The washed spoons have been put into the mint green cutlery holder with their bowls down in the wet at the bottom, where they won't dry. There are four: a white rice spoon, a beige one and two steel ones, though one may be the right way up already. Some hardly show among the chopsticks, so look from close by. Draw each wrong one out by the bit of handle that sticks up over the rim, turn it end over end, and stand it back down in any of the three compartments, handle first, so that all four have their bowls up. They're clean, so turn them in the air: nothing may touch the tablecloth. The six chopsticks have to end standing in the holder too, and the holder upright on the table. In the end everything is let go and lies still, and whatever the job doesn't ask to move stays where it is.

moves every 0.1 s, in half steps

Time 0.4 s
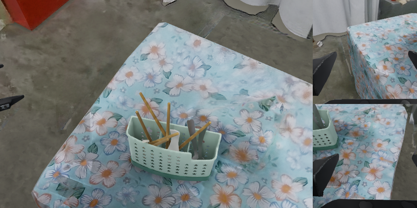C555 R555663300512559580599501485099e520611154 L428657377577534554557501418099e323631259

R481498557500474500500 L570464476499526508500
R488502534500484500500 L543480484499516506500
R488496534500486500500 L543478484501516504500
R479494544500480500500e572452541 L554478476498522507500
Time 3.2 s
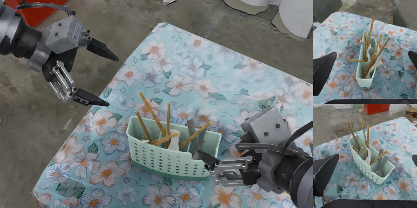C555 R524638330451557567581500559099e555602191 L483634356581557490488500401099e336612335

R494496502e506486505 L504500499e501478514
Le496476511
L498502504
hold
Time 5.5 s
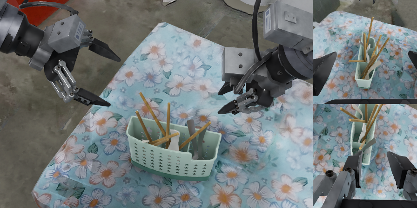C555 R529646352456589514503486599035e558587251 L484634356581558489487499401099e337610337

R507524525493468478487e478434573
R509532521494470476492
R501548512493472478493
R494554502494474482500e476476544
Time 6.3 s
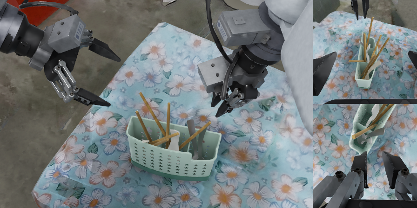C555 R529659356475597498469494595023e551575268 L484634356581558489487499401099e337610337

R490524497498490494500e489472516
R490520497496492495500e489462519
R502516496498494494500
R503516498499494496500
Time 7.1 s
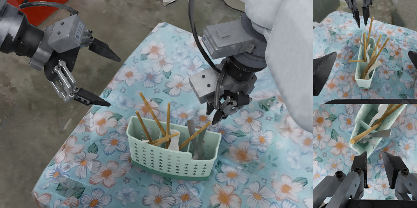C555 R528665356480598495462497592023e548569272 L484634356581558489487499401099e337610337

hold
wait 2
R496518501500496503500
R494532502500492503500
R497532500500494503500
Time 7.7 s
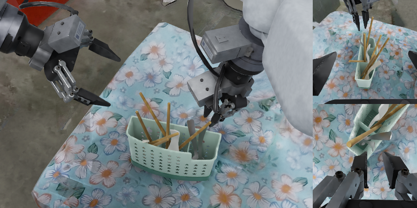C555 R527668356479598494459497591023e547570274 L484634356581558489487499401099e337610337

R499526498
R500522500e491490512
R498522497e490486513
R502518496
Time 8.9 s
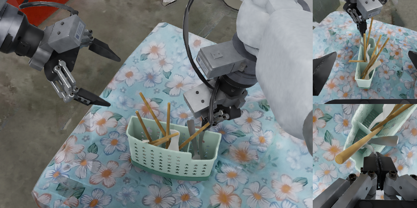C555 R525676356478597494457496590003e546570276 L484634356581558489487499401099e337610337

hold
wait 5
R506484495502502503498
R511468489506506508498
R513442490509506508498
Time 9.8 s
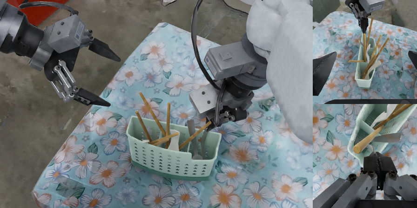C555 R528672354476597497460493591003e548568272 L484634356581558489487499401099e337609337

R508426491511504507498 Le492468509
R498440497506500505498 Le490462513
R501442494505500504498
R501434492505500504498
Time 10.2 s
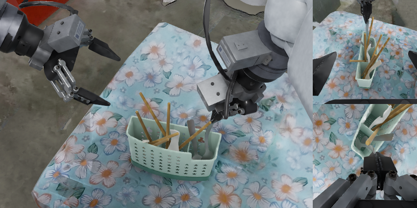C555 R529661352473596501461488591002e552562265 L484634356581558489487499401099e336606338

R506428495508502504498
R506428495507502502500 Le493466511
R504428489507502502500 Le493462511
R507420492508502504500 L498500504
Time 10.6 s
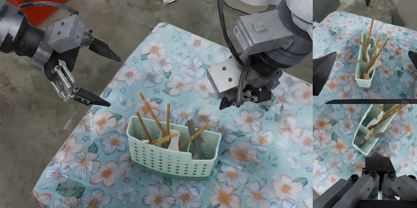C555 R531647351471596506462483591000e555557259 L484634356581558489487499401099e335602339

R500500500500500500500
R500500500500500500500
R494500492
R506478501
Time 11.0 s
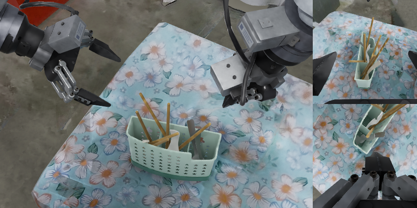C555 R531646350472596506463483591000e556556257 L484634356581558489487499401099e335602340

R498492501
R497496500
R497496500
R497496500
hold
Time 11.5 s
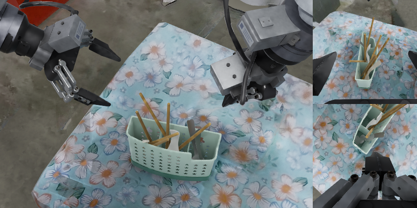C555 R531645350471596506463483591000e556556257 L484634356581558489487499401099e335602340

hold
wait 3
R499514506495500504514
R499528511491500505508
R499552521483498508517
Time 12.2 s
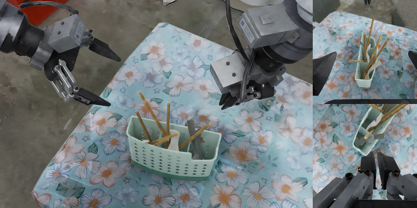C555 R530648352468595502462486591009e554558262 L484634356581558489487499401099e335601340

R498560524480498510511
R504558525483502508509e453540577
R508532517492502503500e470514543
R508526507494502499500
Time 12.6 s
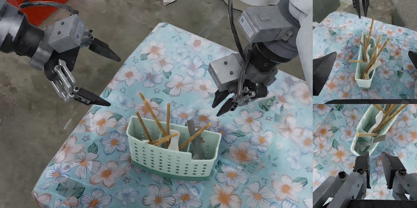C555 R530657355463593493462492592019e547564274 L484634356581558489487499401099e335601340

R497528500494500502500
R489532499492498503500
R493528501
R497520502497500502500
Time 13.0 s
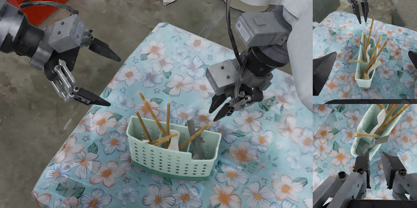C555 R528662355462592489462495592019e544568277 L484634356581558489487499401099e335601340

R496516501
R496518501496500501500e488500514
R493516501e485500517
R499518498
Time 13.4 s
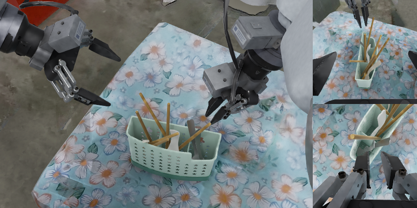C555 R527665355461591487462497592019e542569280 L484634356581558489487499401099e335601340

R500510500
R500506500
R500504500
R500504500
R500504500
R500504500
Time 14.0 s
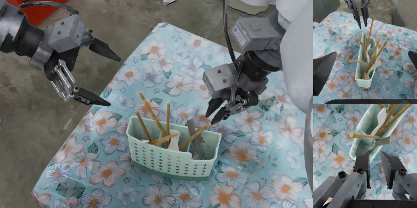C555 R527665355461591487462497592019e542569280 L484634356581558489487499401099e335601340

hold
hold
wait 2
R496508498500510500500
R492516496504520499500
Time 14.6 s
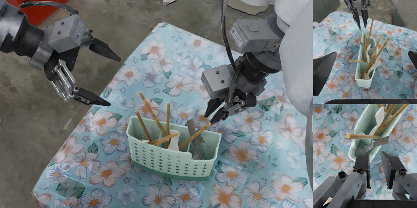C555 R527667356461591490467496594019e543569279 L484634356581558489487499401099e335601340

R488524491506522498500
R486522488503518498500
R484514489500510500500
R491512495
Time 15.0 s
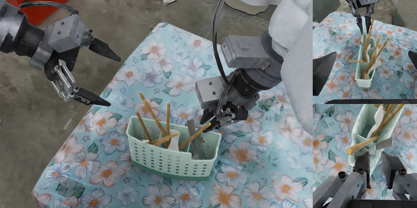C555 R524671354461592496477495597019e547567274 L484634356581558489487499401099e335601340

R496512501
R494514499
R493514501
R494510499
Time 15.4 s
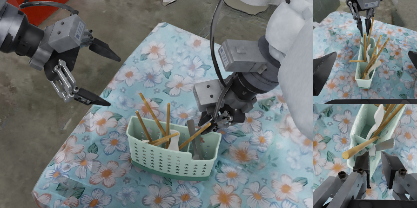C555 R524673354461592496477494597019e547568274 L484634356581558489487499401099e335601340

R494512499e496494505
R494512499e496494505
R497506500502500499481
R498500501502500499481
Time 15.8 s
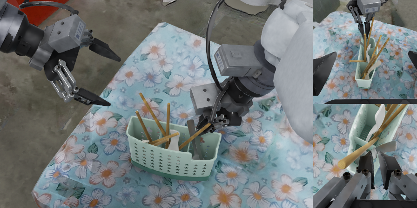C555 R522675354461592496477494597007e546568275 L484634356581558489487499401099e335601340

R500498500500500500489
hold
hold
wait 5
R507484499502506506498 L500500500496500501500
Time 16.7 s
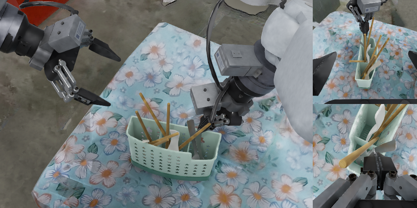C555 R522675354460592497478494597003e547567274 L484634356581558488487498401099e335601340

R513468500504510512498 L500498500493500501500
R517444502506510511498 L501498502488498501494
R511428504506508508498 L503496500483498501494e507484512
R504446505505504504498 L503496500488500501495e504478512
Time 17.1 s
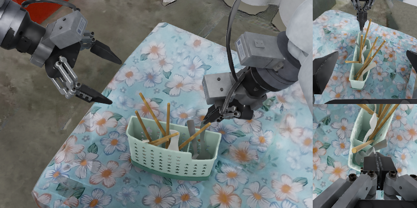C555 R525665354454589502484489598003e550564269 L484633356581557484488490401094e336600341

R502448503503504500498 L499500506490498503495
R500438500502504499498 L498498501486498501500
R504434505504504499498 L500498500487500503500
R505434504504504499498 L501498502488500501495e506482511
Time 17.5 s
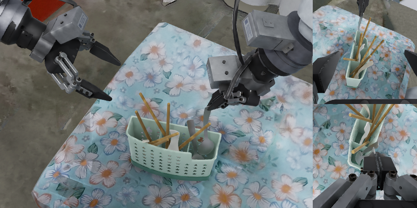C555 R525654354455589505487488598003e552558265 L484633356580556480489481402090e336599342

R506432501503504500498 L504494502487500500495e504476512
R506420505503506500498 L498500504487498503500
R505450504 L500500503491498502500
R503452500504504499498 L502500499491500502495
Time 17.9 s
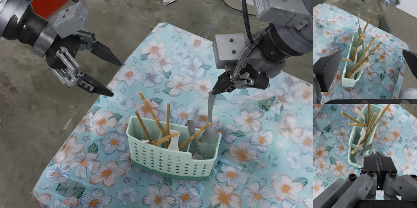C555 R526642354455589508491487599003e553552261 L484633357580555476490474404085e337596343

R504440495504504499498 L502498496488500501495e505482509
R504420499507506499498 L503498500488500501500e506476511
R501446502504504499498 L498500504494498502500
R501450494506502498498e499464476 L500498503491498502500
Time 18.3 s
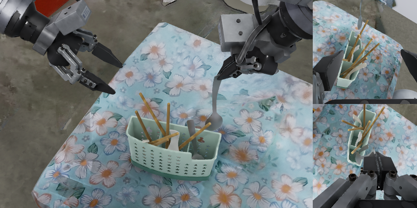C555 R527630354456589512494483598003e554547256 L484633357580554473491467406081e338593345

R501440492509502498498e503458465 L499498498488500501500
R505422491512504499498 L501498502486500501500e507482509
R502452493507504499498 L503498500490500500500e505476509
R497452490513502500498 L501498502491498502492
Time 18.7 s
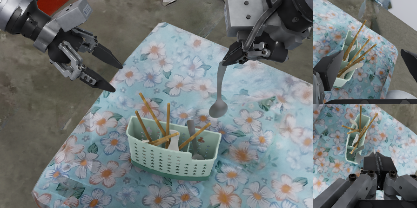C555 R527619352456588519496477597003e555541248 L484632357579553469491460409080e339591346

R492440483520500500498 L500496500484498502492
R497452487516500501498 L501500502488500501494
R486484485520496503498 L501498502488500501494e507482509
R481508479529496505498 L502498499481498502495e509476511
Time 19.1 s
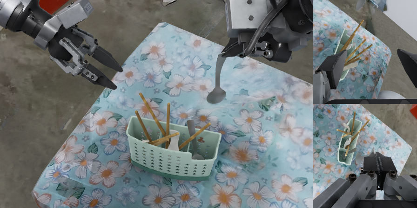C555 R526612350455584532496462593003e558540237 L484632358579550465493451413072e340589347

R478512469535494506498 L502496503480498503493
R470518465536492507498 L502498503481498502495
R469520466536492507498 L501496502481498502493
R470524465536492507498 L500498500480498503495e513482510
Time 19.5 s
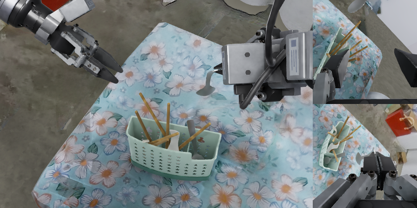C555 R523615345451570551494439579003e563549218 L485631358579546460495439421064e342588349

R469522466536492507498 L502500499480500503493e515476513
R469522466536492507498 L502498503481500502495
R470520468536492507498 L502498503480498503492
R472520466536492507498 L501498502480498503495
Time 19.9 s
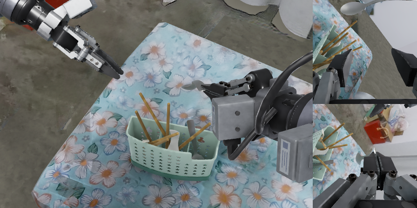C555 R518619340445552565493419558003e564559204 L485631359579541454497428430057e345585351

R473522468535494509498 L500498500480498503493e514478512
R473522468535494509498 L500500500478498502495e517472512
R474522467535492509498e493544462 L501498504481498502492
R474522467535494509498e494540472 L502498503481498502494
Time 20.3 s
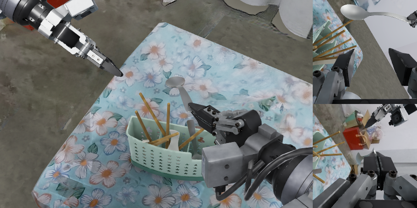C555 R513622335439530573495406534003e562568195 L485631359579535450499419441049e347582352

R480520470536494507498 L503496500480500503493
R477520470536494507498 L501498502480500503495e524462514
R482524471535496509498 L501498504482498503493
R480526470533494507498 L501498504482498503495
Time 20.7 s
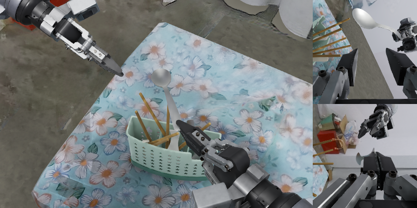C555 R508625329435506576499400507003e563573196 L485630360579529446501412453041e351577355

R481526472533494507498 L503496500480498503493e527466512
R484524477531496507498 L501498502481498502495
R489522483520496503498 L500500503488500501500
R492516486517496502498 L500500500491500502494e521474507
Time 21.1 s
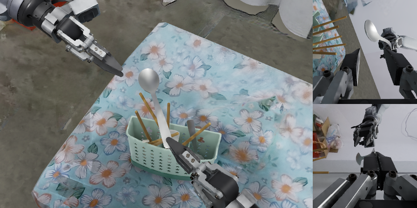C555 R505628325432489573503401487003e564578202 L485630360579524444502407464035e355572356

R493510488518498504498 L503496500491500502495e521472507
R491514489514498502498 L500498500491500502500
R491512489514498502498 L500498500493500501500
R495508491511498501498 L500498500493500501500e519476505
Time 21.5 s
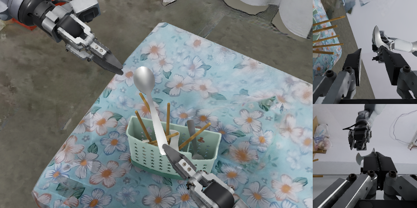C555 R503630323432480570505403477003e564582206 L485630361579521443503405469032e358569357

R493510491511498501498 L502498499487500503495e529472508
R494506489514498502498 L501498502484498502495
R494506492508498501498 L501498502488498501500
R499504498 Le521480504
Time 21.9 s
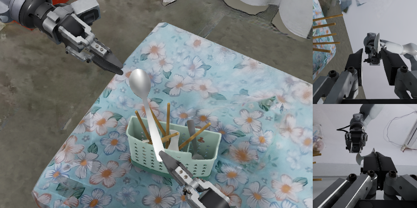C555 R502631321431474568506405470003e564585209 L485630361580517442504403477028e361566358

Le517482502
hold
hold
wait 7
L513498490508500497500
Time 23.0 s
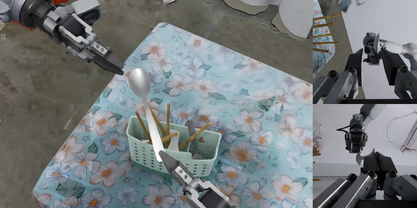C555 R502631321431474568506405470003e564585209 L486630361580518443504403476028e363564359

L524496482512500493500
L520492480509500495500
L518496484e524472502
L517498487e534470504
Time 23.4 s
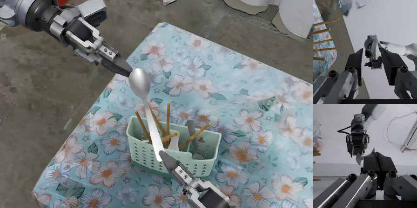C555 R502631321431474568506405470003e564585209 L490629358581518444502404471028e365561359

L515504483
L511504489
L513502490
L511502489e527484502
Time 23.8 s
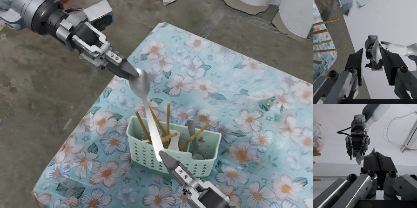C555 R502631321431474568506405470003e564585209 L492629356581519444502404471028e369559359

L513502487e530480502
L509504488
L504502495500502500473
L500500497500502500473
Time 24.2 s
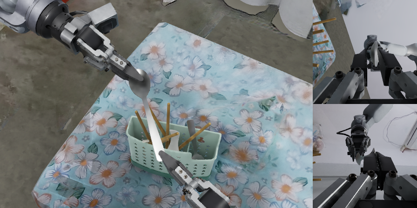C555 R502631321431474568506405470003e564585209 L494629354580518443502404471014e372557359

L500502500500500500483
L498504501500500500490
L498504501500500500490
L498504501500500500490
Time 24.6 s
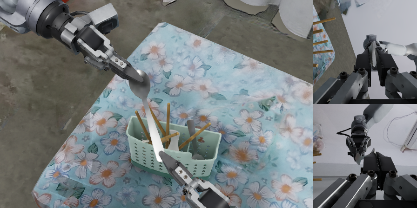C555 R502631321431474568506405470003e564585209 L494629354580518443501404472011e372557360

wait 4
R500498500500500500516
R500498500500500500516
R500498500500500500513
L502496499
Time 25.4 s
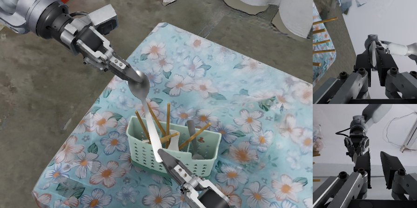C555 R502631321431474568506405470017e564585209 L494630355580519443502404471011e372557360

L502496499
L502496499
L502496499
R517508487 L502496499
R531514471
R547524459498500501507 L504498499504502499490
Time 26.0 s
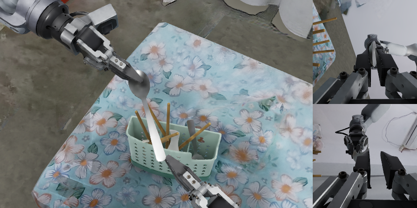C555 R506631317431473567507405469019e564584207 L494630355580518443502404471011e373557360

R552528452496500501507 L508496501507504499490e524478499
R545526460496502501505e493506465 L510494503506504498490e530474500
R532520476489504506506e493508468 L522490508516508498490
R523514487484504512505 L534490514526514495490
